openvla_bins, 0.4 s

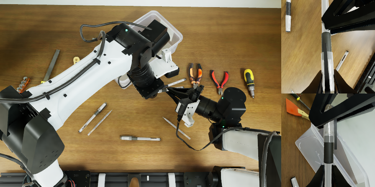R 97 -8 647, -86 -42 29, 25 -84 -48, 10. L 36 0 618, 30 46 83, 50 66 -55, 11. Camera 747, 1 -36 -93

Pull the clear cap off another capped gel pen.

129 128 129 127 129 129 0 113 151 168 176 164 125 0
